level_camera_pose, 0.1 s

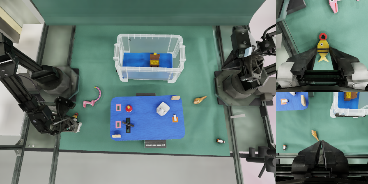R 302 562 268, -43 91 1, 1 0 100, 0. L -339 859 128, 11 94 32, 95 0 -33, 25. Camera 873, -1 95 30, 100 1 0
R575641317457591501501500600000 L415715282511594532595500467025

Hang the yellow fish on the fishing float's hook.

R575641317458591501501500600000 L415714282511594531594500467000
